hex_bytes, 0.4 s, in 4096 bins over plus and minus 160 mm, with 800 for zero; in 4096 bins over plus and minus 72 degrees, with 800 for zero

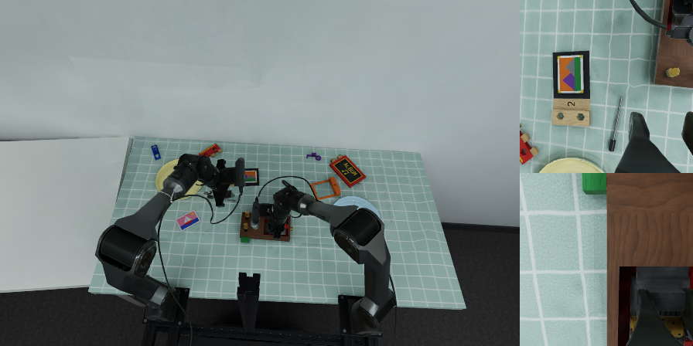R 73 997 401, -12 99 1, 7 0 100, 26. L -69 841 461, 34 92 21, 1 21 -98, 36. Camera 1025, 2 85 53, 100 -3 0

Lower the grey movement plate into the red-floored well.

7FE800805800800800DB3800800800800800800A5C
